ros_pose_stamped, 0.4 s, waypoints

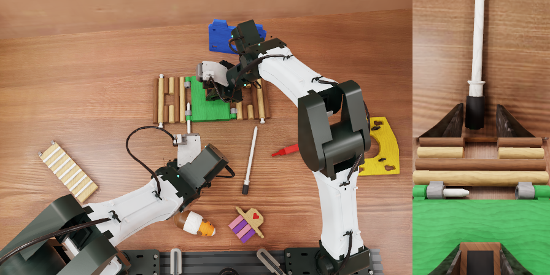R 441 22 36, -1 67 -74, 100 3 0, 26. L 244 77 19, 50 3 -87, 2 -100 -2, 29. Camera 50 10 786, 33 3 -94, -1 -100 -4
right_pose: {position: {x: 0.4410, y: 0.0223, z: 0.0361}, orientation: {x: -0.651, y: -0.669, z: -0.252, w: 0.255}}
right_gripper: {position: 0.0259}
left_pose: {position: {x: 0.2435, y: 0.0768, z: 0.0187}, orientation: {x: -0.966, y: -0.008, z: -0.258, w: 0.012}}
left_gripper: {position: 0.0294}

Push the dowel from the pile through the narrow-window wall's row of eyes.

right_pose: {position: {x: 0.4409, y: 0.0221, z: 0.0361}, orientation: {x: -0.652, y: -0.669, z: -0.251, w: 0.256}}
right_gripper: {position: 0.0000}
left_pose: {position: {x: 0.2425, y: 0.0788, z: 0.0176}, orientation: {x: -0.966, y: -0.015, z: -0.258, w: 0.016}}
left_gripper: {position: 0.0296}
